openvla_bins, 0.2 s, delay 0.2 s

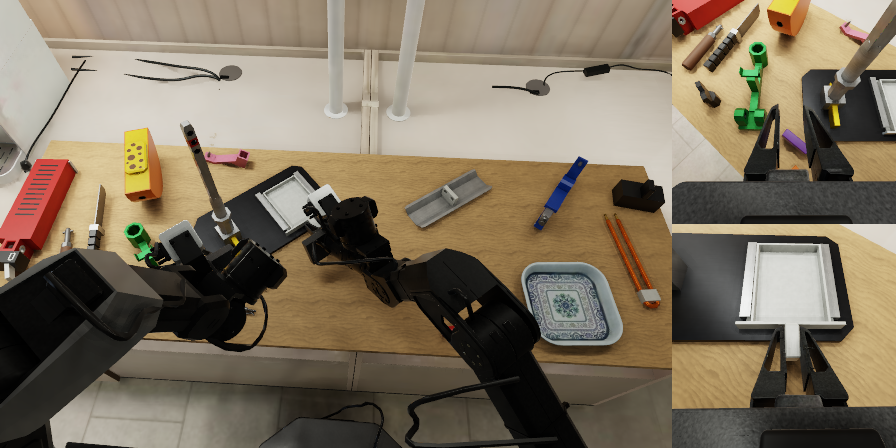R -42 0 846, -52 -32 79, 80 -51 31, 12. L -222 52 695, -52 -32 79, 80 -51 32, 20. Camera 774, 0 -53 -85

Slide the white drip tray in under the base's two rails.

127 126 129 128 128 128 0 128 128 128 128 128 128 58
